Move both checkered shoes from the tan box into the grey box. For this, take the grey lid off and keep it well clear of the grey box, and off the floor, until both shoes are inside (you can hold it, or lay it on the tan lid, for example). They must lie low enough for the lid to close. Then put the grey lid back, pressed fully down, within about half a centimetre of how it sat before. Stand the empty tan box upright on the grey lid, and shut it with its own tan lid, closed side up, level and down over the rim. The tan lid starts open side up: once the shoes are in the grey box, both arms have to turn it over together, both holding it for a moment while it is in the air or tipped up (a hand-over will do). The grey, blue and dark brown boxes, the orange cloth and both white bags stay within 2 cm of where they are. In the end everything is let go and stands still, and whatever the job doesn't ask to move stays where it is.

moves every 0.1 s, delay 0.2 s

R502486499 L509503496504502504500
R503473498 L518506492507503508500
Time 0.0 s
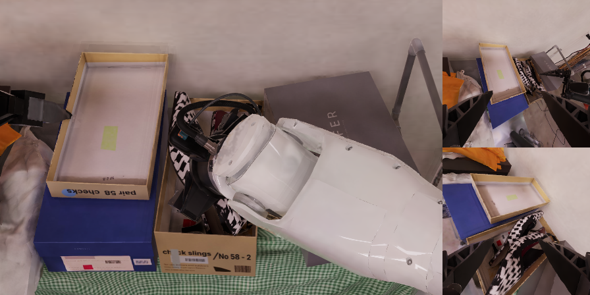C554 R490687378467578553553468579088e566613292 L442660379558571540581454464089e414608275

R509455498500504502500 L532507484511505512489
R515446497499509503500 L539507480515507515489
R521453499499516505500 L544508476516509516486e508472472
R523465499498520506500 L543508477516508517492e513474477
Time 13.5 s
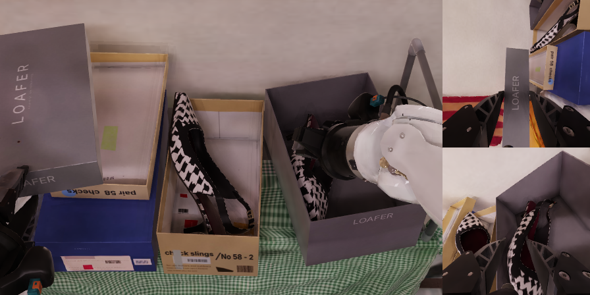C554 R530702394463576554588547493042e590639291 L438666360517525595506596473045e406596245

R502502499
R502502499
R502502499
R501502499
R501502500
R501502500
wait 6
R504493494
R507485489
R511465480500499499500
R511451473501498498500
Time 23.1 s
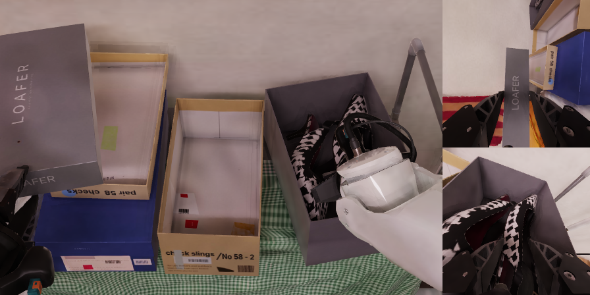C554 R550709390509577564593470523048e585626290 L438666360517525595506596473045e406596245

R498498501
R498498501
R499498501
hold
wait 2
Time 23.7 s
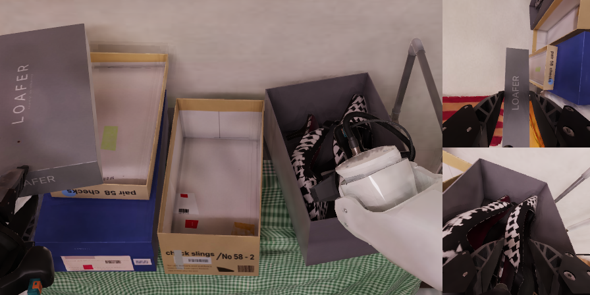C554 R550709391509576564593470523048e585626290 L438666360517525595506596473045e406596245

hold
R499493493
R498485487
R496467476
R494452468
R483441473499502504500
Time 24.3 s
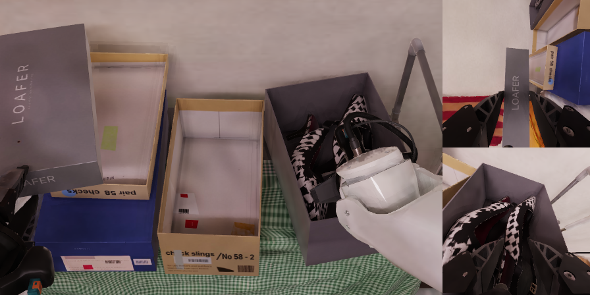C554 R550705387509577564593470523048e587623288 L438666360517525595506596473045e406596245

R475438481499505508500
R467437491499508510500
R462439496498509511500
R461439500498510512500
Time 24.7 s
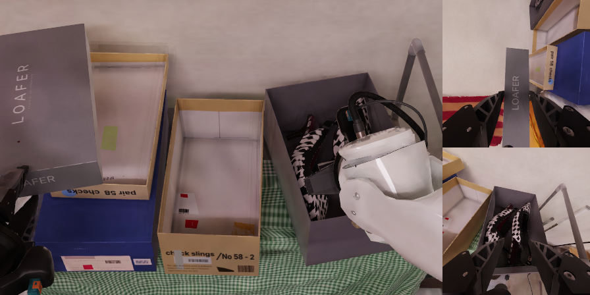C554 R543683377507579561596478517048e589613281 L438666360517525595506596473045e406596245

R462440501498511512500
R469450501499508509500
R476461501500506507500
R489480501500504504500e494502505
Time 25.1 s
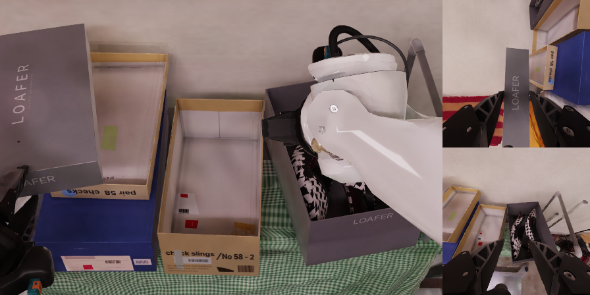C554 R527660375502583556600496503048e580605281 L438666360517525595506596473045e406596245

R497493501e500506505
R500502501
hold
hold
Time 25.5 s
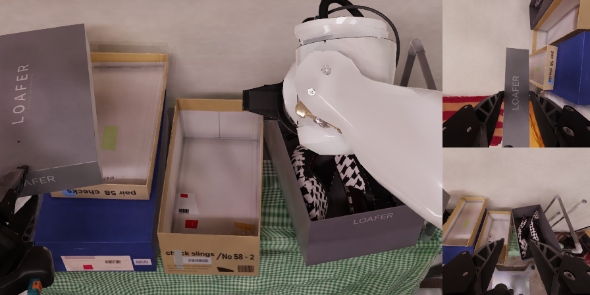C554 R522652375500583556600500499048e576603282 L438666360517525595506596473045e406596245

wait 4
L515500501
L531501502
L553505502
L564508502
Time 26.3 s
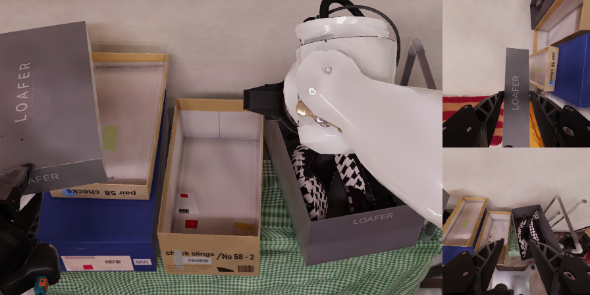C554 R523652375500583556600500499048e576604282 L441666361516525596506596474045e407596247

L571511501
L571512501499502500490
L571512502e531511548
L571511502e536512546
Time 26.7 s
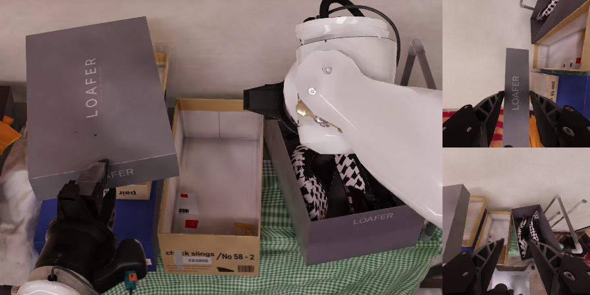C554 R523652375500583556600500499048e576604282 L466666362516524596507597475045e414597261

L571511502499502500490
L572510502
L572510502500502500490
L573509502
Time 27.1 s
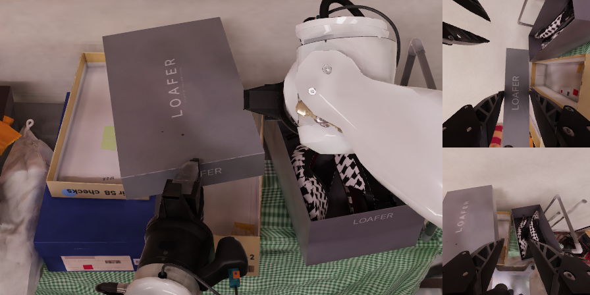C554 R523652375500583556600500499048e576604282 L493668364517524596507597475045e429601278

L572510501
L572508501
L569510501500502500490
L567512501e559516502
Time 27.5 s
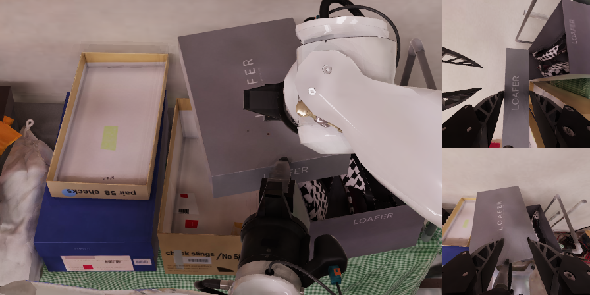C554 R523652375500583556600500499048e576604282 L517670366517523596507597475045e448606288

L553524498e552520501
L543530496
L526533496
L517527496
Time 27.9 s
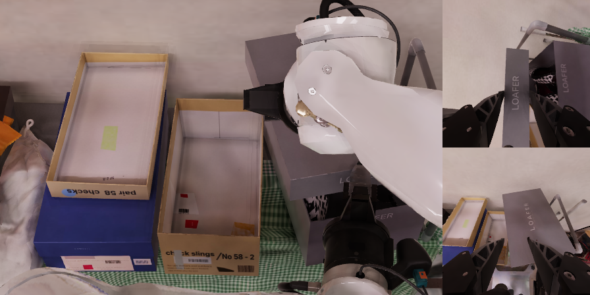C554 R523652375500583556600500499048e576604282 L541674367518523596508597476045e469613290

L508516498
L503507499
hold
hold
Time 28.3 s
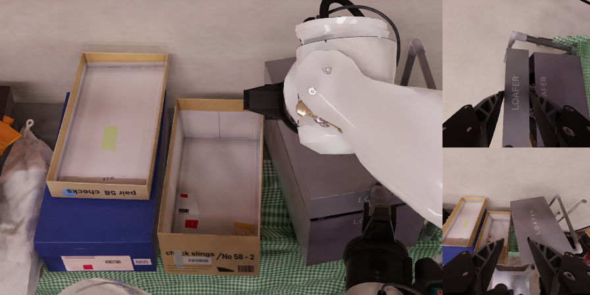C554 R523652375500583556600500499048e576604282 L549685366519523595507597475045e477621292

hold
L500503500
L500506499
L500511498
L501514498
L501513498e498515507
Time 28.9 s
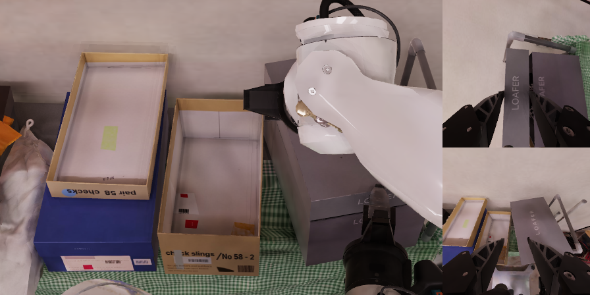C554 R523652375500583556600500499048e576604282 L549686366519523595507597475045e478622292

L502511499e497514507
L500507500
L500503500
hold
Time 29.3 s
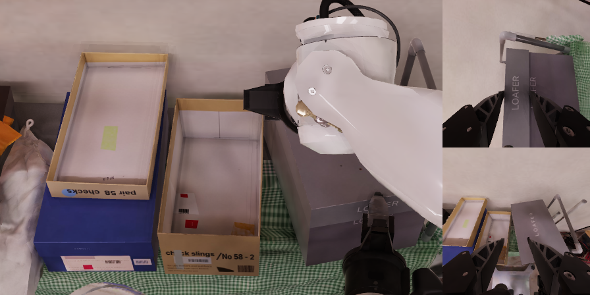C554 R523652375500583556600500499048e576604282 L550690365519523595507597475045e478626294

hold
L501506499
L501511499
L501517498
L501519497
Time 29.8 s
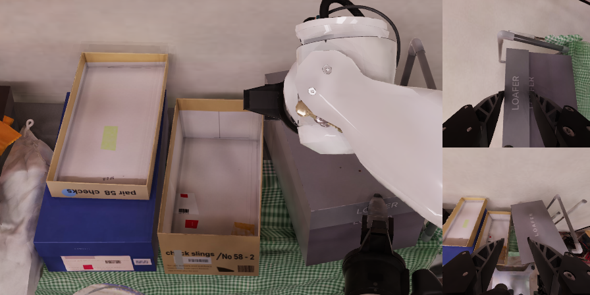C554 R523652375500583556600500499048e576604282 L550691365519523595507597475045e478627294

L501517497e498517505
L501513498e496516506
L500509498
L500505499
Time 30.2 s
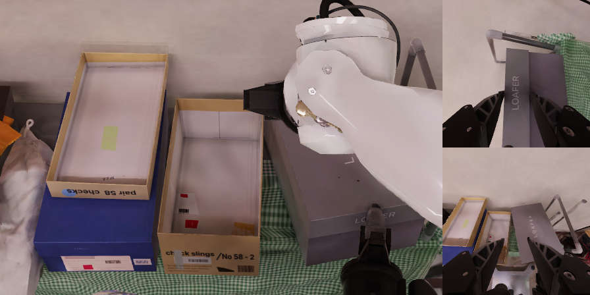C554 R523652375500583556600500499048e576604282 L550698365519522596506597476045e479633295

hold
hold
L500502499
L500502499
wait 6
L500501499500500500514
L500501499500500500513
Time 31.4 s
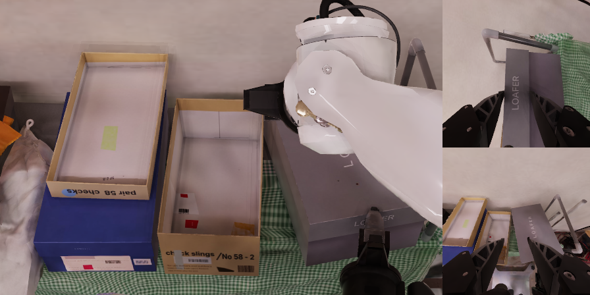C554 R523652375500583556600500499048e576604282 L550699365519523596507597476045e478635296

L500501499500500500511
L500498501
L500498501
L500498501
